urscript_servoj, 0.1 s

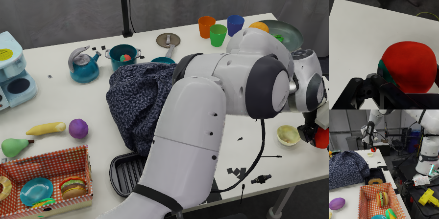R joints -33 53 -27 -91 -9 147 -57, 351 -640 63, -28 -37 -89, -32 90 -28, 72. Camera -175 33 965, 64 -17 -75, -25 -97 0
servoj([-0.5721, 0.9223, -0.4681, -1.5938, -0.1629, 2.5688, -1.0008])
rq_move(46)

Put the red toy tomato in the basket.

servoj([-0.4820, 0.7637, -0.4992, -1.7893, -0.1732, 2.5908, -0.9794])
rq_move(161)
